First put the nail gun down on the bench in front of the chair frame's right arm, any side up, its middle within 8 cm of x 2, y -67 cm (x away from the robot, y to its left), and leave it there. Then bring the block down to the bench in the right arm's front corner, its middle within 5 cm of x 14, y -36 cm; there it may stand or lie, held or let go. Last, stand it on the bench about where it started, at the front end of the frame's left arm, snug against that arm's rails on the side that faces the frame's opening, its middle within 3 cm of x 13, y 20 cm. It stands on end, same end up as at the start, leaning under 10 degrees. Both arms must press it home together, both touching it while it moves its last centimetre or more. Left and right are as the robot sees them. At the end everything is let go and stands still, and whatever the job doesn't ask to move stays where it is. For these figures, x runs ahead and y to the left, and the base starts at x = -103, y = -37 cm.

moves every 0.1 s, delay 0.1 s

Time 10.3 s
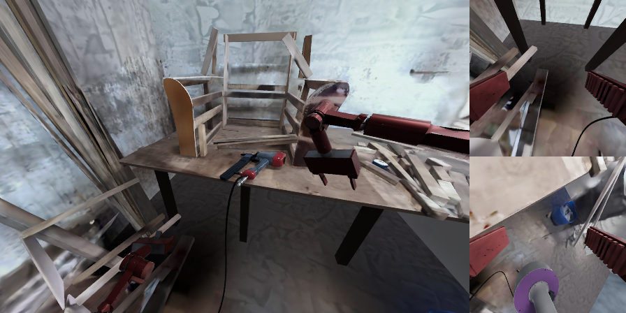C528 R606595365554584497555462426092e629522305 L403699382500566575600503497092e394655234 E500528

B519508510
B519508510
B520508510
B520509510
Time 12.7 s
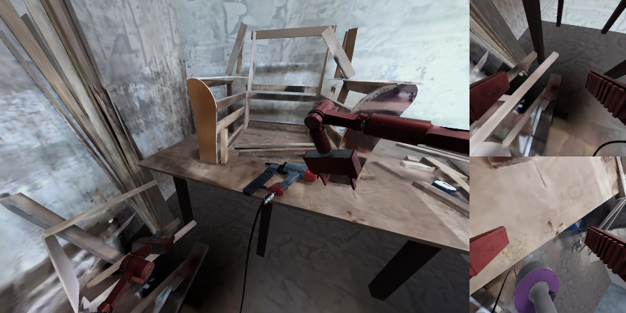C529 R605596369554584498556462427092e629523309 L402700382499566575600503499092e396655234 E500528

B519508510
B520508510
B520508509
B520508509
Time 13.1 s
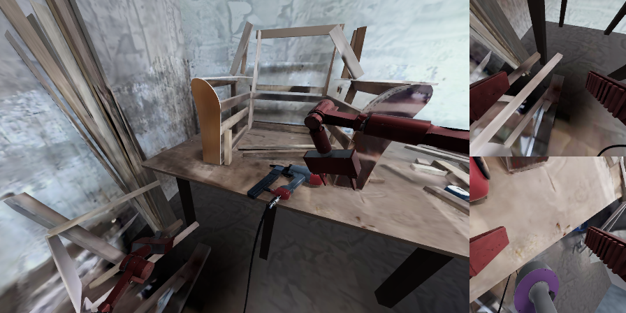C528 R603599371554584498556462427092e627525310 L399702384499566575600503499092e393658235 E500528

B519508510
B519508510
B519508510
B519508510
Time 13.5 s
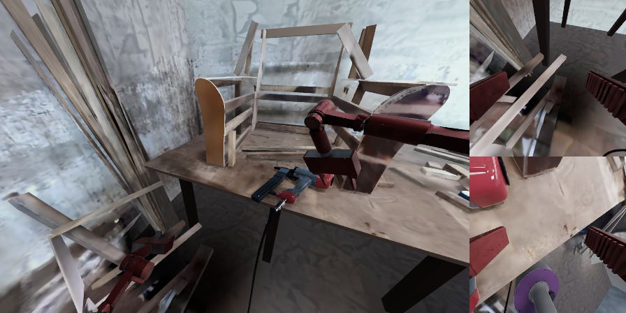C529 R604601368554584498556462427092e628528308 L400704383499566575600503498092e394660234 E500528

B519508509
B519508509
B519508510
B520508510
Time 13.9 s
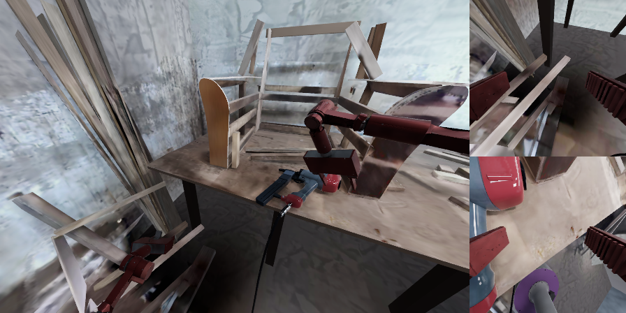C529 R604599370554584499557462428092e629526310 L400703380498566575600503500092e396658232 E500528

B520508510
B520508510
B520508510
B519508509
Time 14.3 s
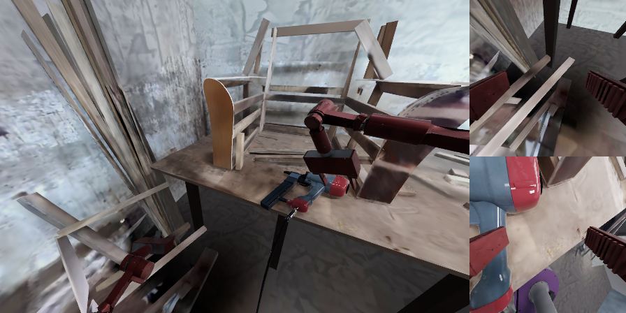C529 R604599371554584498557462427092e629526311 L401703383498566575600503500092e396658234 E500528

B519508509
B519508510
B519508510
B519508510
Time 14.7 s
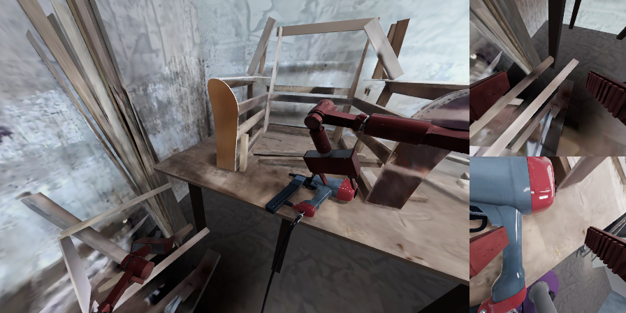C528 R606596369554584498557462427092e630522309 L402699382499566575600503499092e397655233 E500528

B519508510
B519508509
B520508509
B520508510
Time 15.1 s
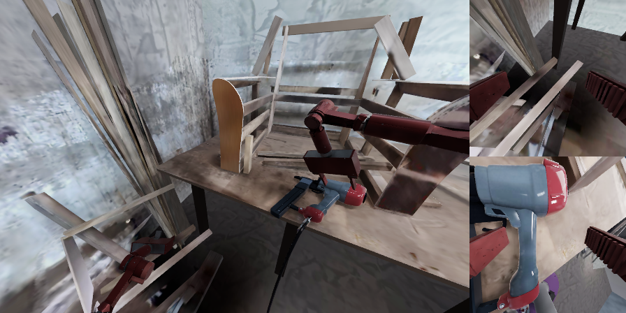C528 R604597370554584497556462426092e628523310 L401700386500566575600503498092e394656237 E500528

B520508510
B520508510
B519508510
B515506507
